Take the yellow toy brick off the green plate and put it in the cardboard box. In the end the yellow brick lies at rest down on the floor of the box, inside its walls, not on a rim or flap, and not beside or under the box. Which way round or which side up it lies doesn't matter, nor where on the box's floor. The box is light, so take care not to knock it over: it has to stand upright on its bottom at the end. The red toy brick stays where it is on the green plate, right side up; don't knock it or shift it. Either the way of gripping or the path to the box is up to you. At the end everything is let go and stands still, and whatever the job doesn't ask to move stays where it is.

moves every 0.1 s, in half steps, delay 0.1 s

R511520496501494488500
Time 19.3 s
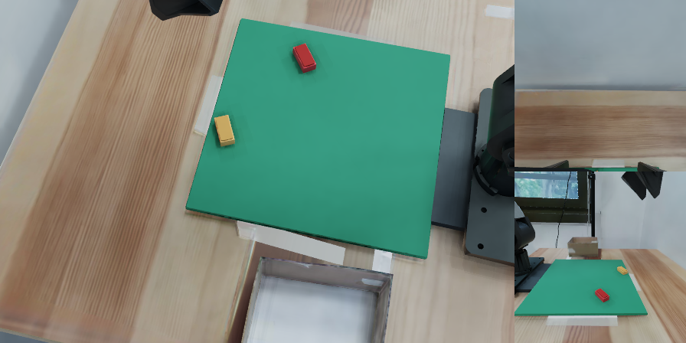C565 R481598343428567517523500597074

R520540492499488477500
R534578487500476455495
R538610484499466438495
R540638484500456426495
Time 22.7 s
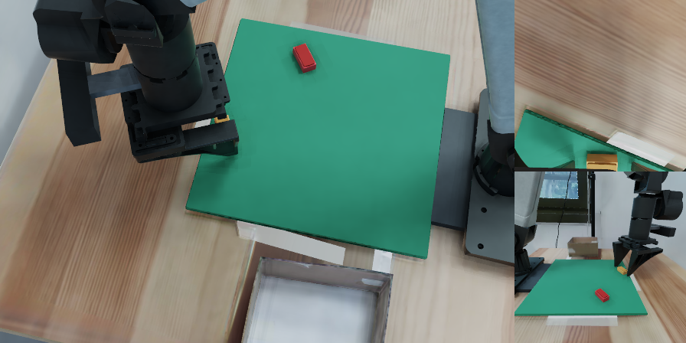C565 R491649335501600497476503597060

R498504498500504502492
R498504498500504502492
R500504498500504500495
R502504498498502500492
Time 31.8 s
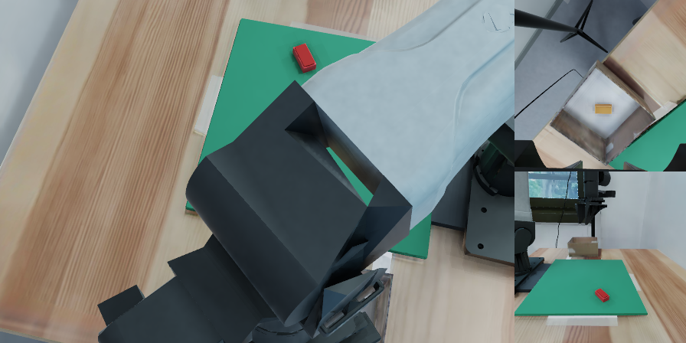C565 R513622280499600498451502587044

done
